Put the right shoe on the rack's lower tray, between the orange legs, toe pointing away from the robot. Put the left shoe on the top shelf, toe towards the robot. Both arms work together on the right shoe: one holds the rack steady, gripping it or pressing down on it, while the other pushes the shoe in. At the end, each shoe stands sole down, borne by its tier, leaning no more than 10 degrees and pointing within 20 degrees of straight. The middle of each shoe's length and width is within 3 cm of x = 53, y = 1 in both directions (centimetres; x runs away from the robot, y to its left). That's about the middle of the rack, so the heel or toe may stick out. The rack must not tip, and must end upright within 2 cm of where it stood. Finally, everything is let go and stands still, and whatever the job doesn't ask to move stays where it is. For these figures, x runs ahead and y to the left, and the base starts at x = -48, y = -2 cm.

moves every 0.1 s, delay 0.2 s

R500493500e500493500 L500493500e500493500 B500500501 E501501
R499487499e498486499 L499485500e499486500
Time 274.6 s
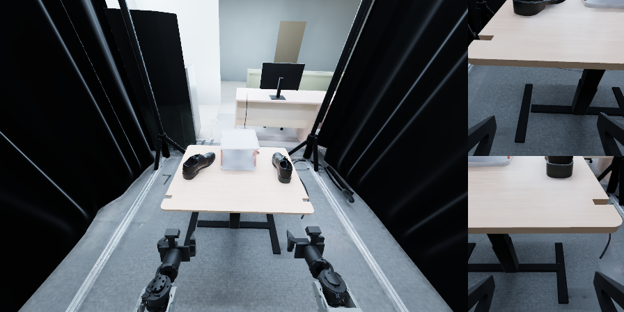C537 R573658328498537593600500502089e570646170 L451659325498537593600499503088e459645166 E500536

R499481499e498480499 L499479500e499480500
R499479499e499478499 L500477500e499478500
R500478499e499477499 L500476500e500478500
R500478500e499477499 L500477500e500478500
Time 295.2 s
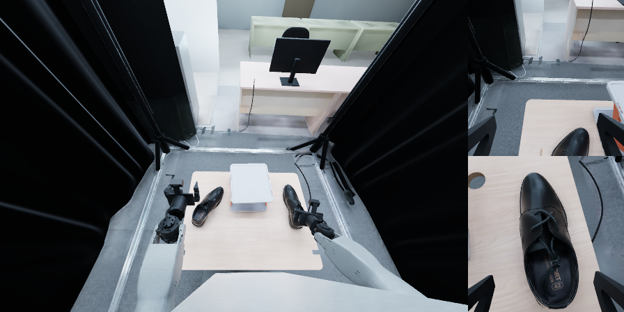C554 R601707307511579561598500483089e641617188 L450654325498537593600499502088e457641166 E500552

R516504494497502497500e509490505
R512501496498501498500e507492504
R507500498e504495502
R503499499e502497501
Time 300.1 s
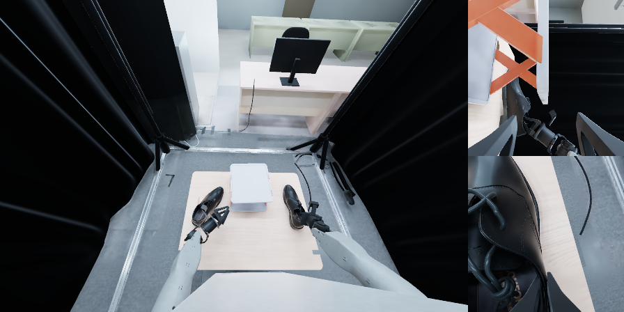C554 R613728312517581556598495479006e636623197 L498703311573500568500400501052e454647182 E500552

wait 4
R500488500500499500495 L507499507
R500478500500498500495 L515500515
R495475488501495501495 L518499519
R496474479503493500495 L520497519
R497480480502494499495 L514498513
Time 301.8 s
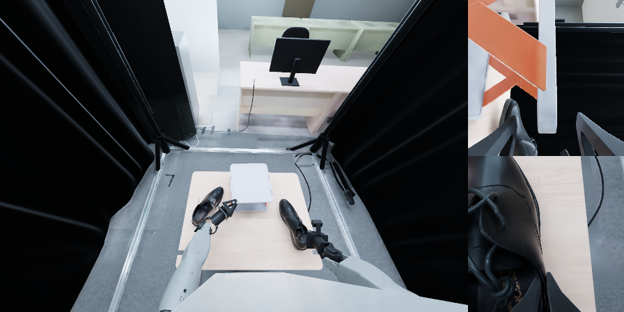C554 R605720282504582557600494502005e650605185 L508705321574500568500400501052e458649191 E500552

R478495473502491501495 L501498500500500500463
R472495481502491501495 L501499500500500500484
R466495489502491501495 L501501499500500500488
R463495496502491501495 L501500499500500500488
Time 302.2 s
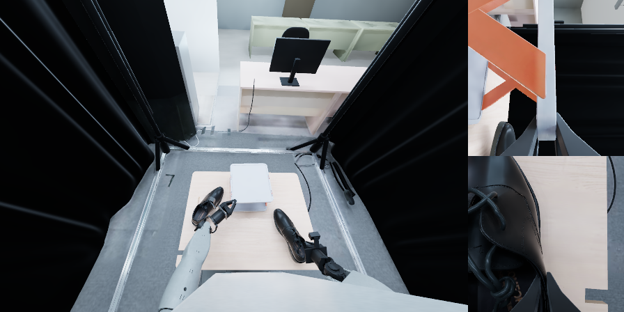C554 R597721270497582558599494514005e651602182 L508704322573500568500400500013e458649192 E500552

R462494509503493502495 L500500500500500501488
R461494518503495502495
R460493522503495502495
R461493526503497502495
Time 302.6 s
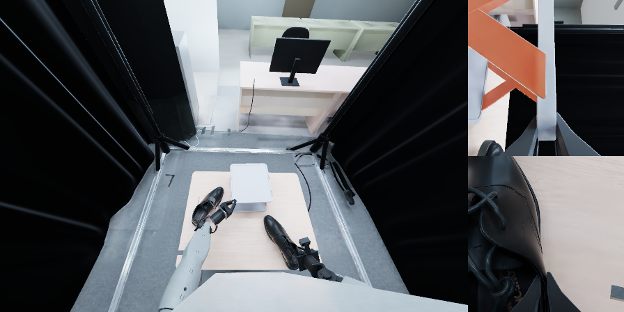C554 R586722267491582556597493525005e649604182 L508704322573499568499400500013e458649192 E500552

R464494528503499501495
R464494529503500501495
R467494532503502502495
R469494534503503502495
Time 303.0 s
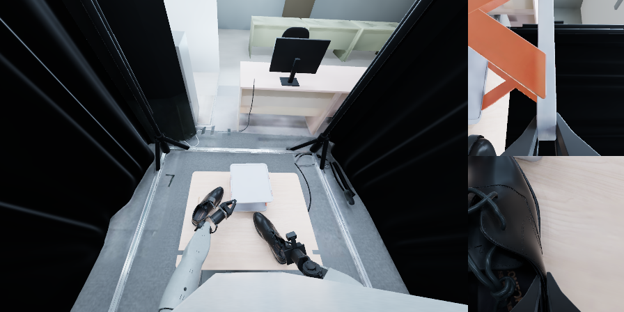C554 R572722274489582556596494529005e642614184 L508704322573499568499400500013e458649192 E500552

R470494535503504501495 Le495499500
R471493536503506502495 Le494499500
R472493537503508502495
R475493535503509502495
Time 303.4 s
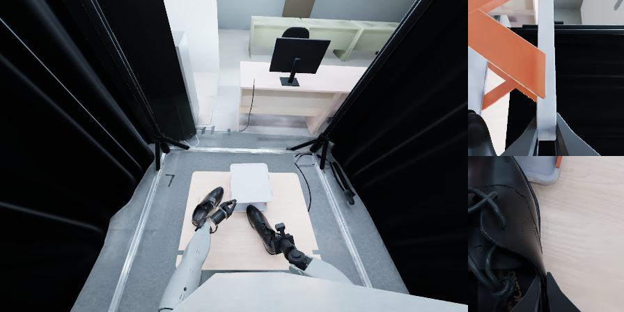C554 R560723285491581558597493524005e631625187 L508704322573499568500400500013e457649192 E500552

R482493527503506502495
R486493523502504502495
R488494521501504501495
R491494521502505501495
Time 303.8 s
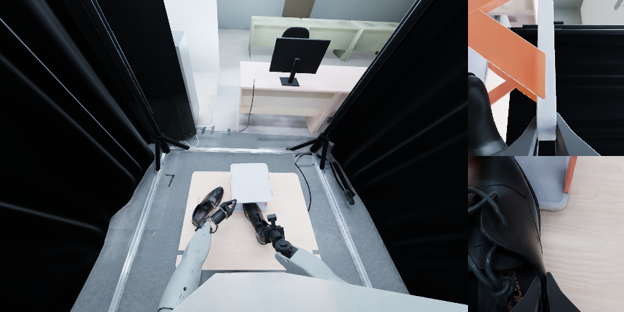C554 R551723294495581559599495515005e621633190 L508704322573500568500400500013e457649192 E500552

R491493520503505501495
R488492517503503502495
R490493513502502502495
R493494512502502501495
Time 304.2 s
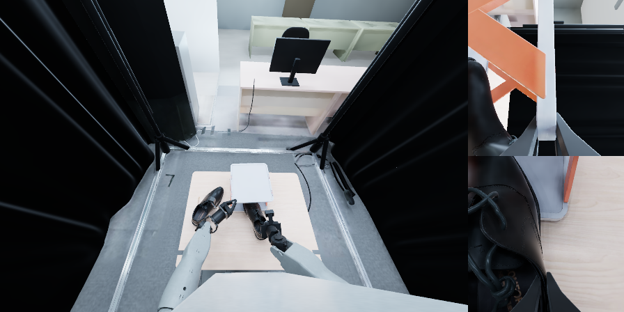C554 R550723299499580560599494510005e616636192 L508704322573500568500400500013e457649192 E500552

R495494512502503501495e486505499
R494494512502503501495e484506497
R492493511502502501495
R493494506
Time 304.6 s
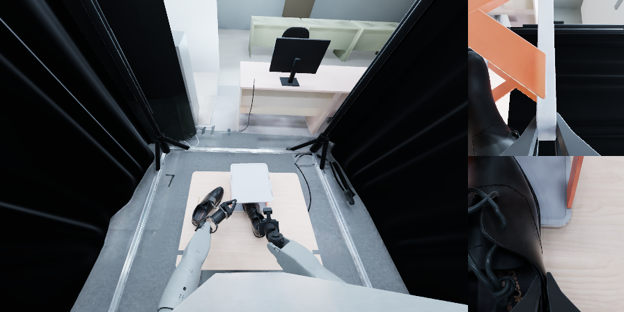C554 R549723303501580560600493507005e613638192 L508704322573500568500400500013e457649192 E500552

R497494505
R499493506
R499493506
R499493506
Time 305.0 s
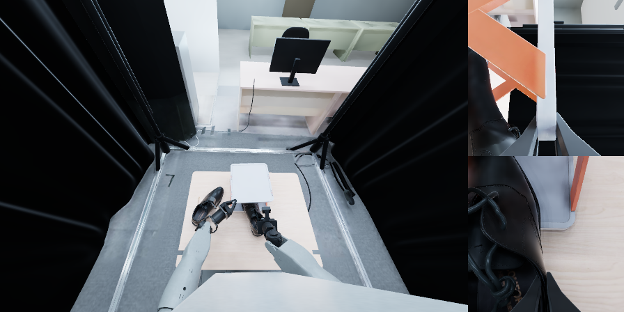C554 R547723303501580559600494507005e610639192 L508704322573500568500400500013e457649192 E500552

R499494506
R500495504
R500496503
R500497501
hold
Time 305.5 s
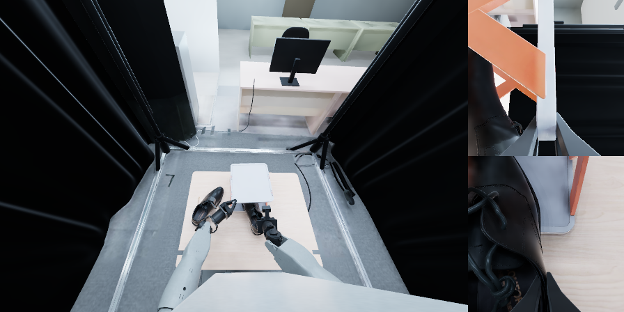C554 R547722304501580561600494507005e610640192 L508704322573500568500400500013e457649192 E500552

hold
R493500514500503500495
R487500527501506500495
R487498525501505501495
R485496526501504502495
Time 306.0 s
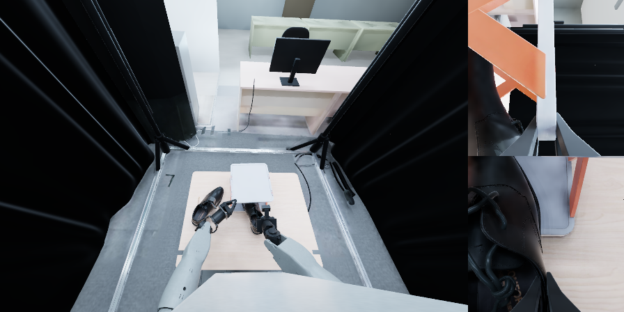C554 R547723306503579561600493504005e608641193 L508704322573500568500400500013e457649192 E500552

R486501524500504501495e469510511
R489504521500504501495e468509509
R489502517500504501495
R487502510
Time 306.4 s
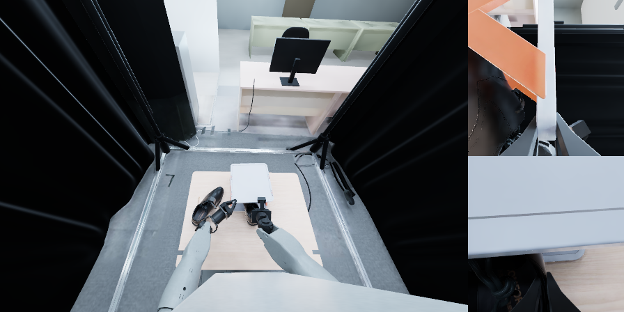C554 R543723318508578562600493496005e597646199 L508704322573500568500400500013e457649192 E500552

R492505505500501501495
R497507501e488501498
R500508498e489501496
R499506496
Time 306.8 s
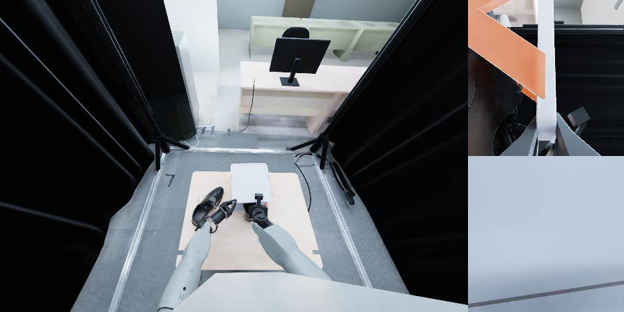C554 R539724322507578562600495494005e590648201 L508704322573500568500400500013e457649192 E500552

R496504495
R497502496499499500522
R497501496499499500522
R498502496499500500516
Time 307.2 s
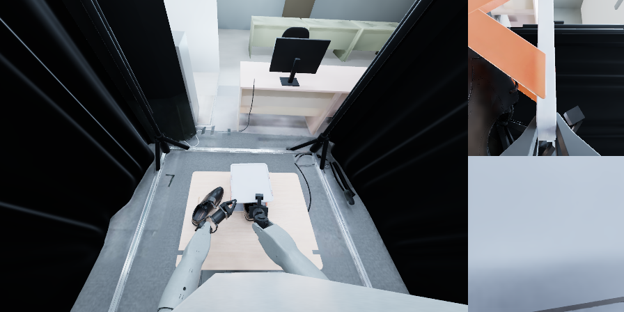C554 R540725322508577563600495493010e589648200 L508704322573500568500400500013e457649192 E500552

R499506494
R499504495
R501502497
R501501498
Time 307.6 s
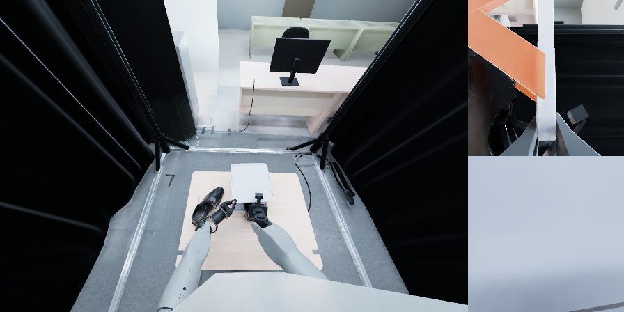C554 R539724322508577564600496493025e588648200 L508704322573500568500400500013e457649192 E500552

R502483491500499500500
R503467484
R500468474503493502491
R501482466504488502491
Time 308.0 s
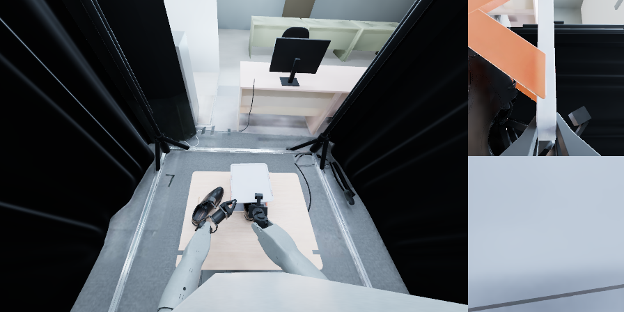C554 R537718320506577563600497494025e591647197 L508704322573500568500400500013e457649192 E500552

R506493471503490499495e527486476
R504498469504489499492e527484479
R495498468506486502492
R491504467507483503494
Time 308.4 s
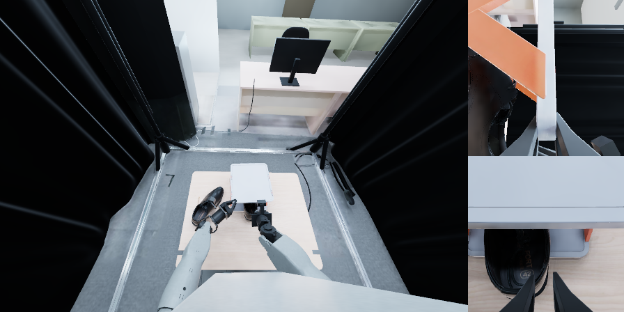C554 R539714309496574567600498509012e603642189 L508704322573500568500400500013e457649192 E500552

R503513472507484501500
R503523483506485500495
R500525492506487500500
R500521498505490500500
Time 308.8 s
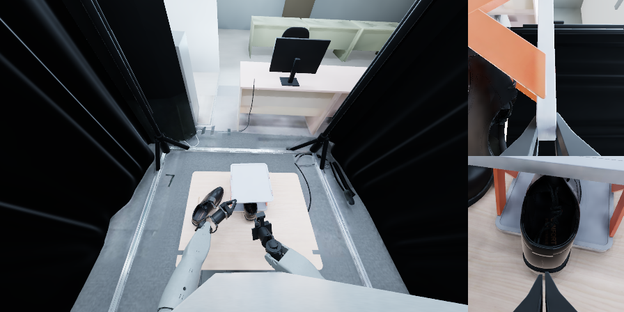C554 R534718297475566571594501533000e613637186 L508704322573500568500400500013e457649192 E500552

R498513504504493501500
R497510505504494501500
R498510504503495500500
R500510502502496500500
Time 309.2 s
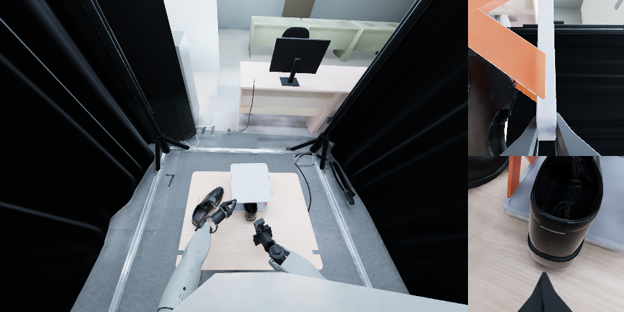C554 R533725296465562571590501544000e616636189 L508704322573500568500400500013e457649192 E500552

R499506502502496500500
R499505502502497500500
R498504503502497500500
R498505502502497500500
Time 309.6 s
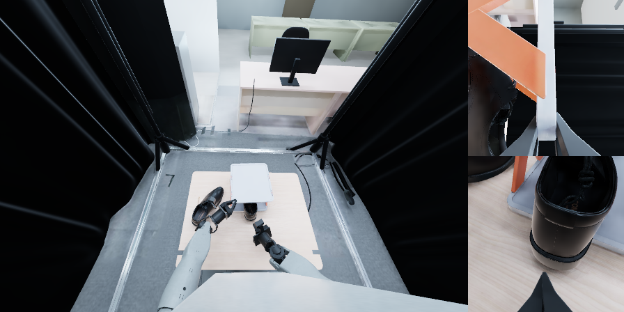C554 R533729296462561570588500548000e616637191 L508704322573500568500400500013e457649192 E500552

R498505502502497501500
R498502502
R499499502
R499497502
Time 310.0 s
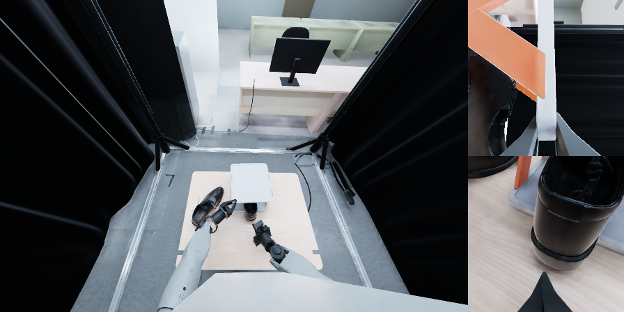C554 R533733296459559569586500551000e615637193 L508704322573500568500400500013e457649192 E500552

R499497502
R499497501
R499498501
hold
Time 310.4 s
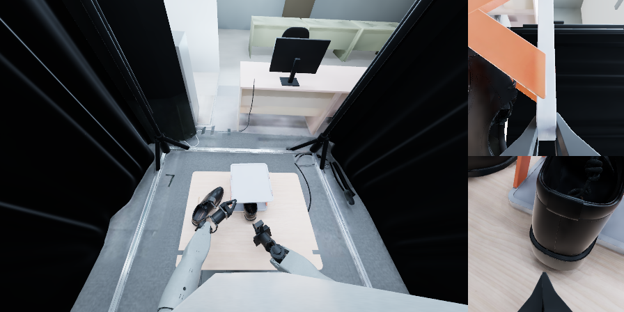C554 R533733296459559569586499551000e615637194 L508704322573500568500400500013e457649192 E500552

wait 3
R499498509
R498498518500500499500
R497497526
R497497528
R499498517
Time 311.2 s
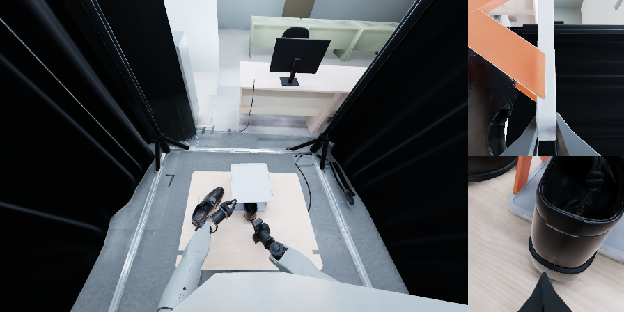C554 R532732300459559570586499552000e614638195 L508704322573500568500400500013e457649192 E500552

R501498515
R502499517
R502499520
R504498517
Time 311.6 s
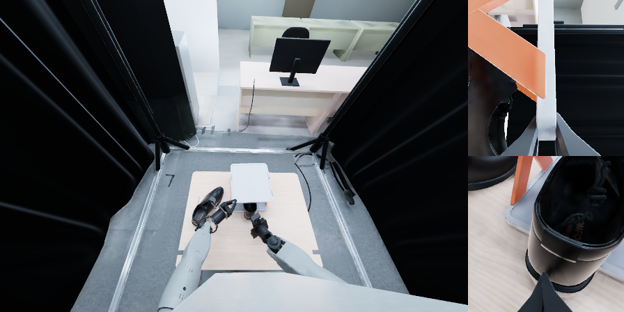C554 R529732306457559568585500553000e612640199 L508704322573500568500400500013e457649192 E500552

R505498514
R505498513
R505498514
R505498516
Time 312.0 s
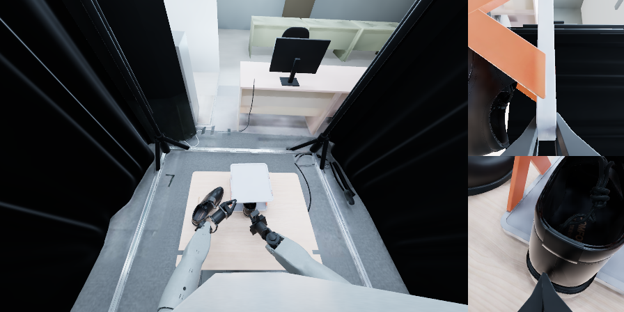C554 R528732309457559568584500554000e610641202 L508704323573500568500400500013e457649192 E500552

R505498516
R505498515
R506498512
R507498509
